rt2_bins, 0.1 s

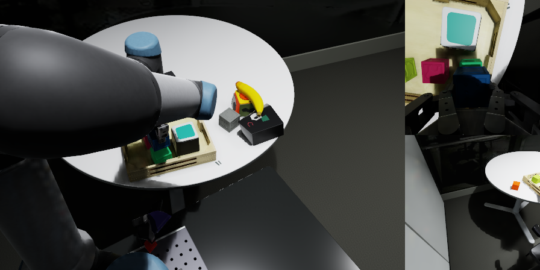R 416 -192 140, 0 0 -100, -100 0 0, 42. Camera -202 -20 854, 58 -29 -76, -46 -89 -1

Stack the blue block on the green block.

0 128 129 122 128 128 128 250
